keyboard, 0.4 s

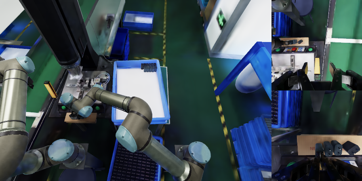R -411 1067 464, 0 99 12, -100 0 1, 4. L -664 733 495, 0 100 8, -100 0 1, 59. Camera 1070, 1 84 54, 100 -1 0

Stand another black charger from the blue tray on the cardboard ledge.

R> f9 x4
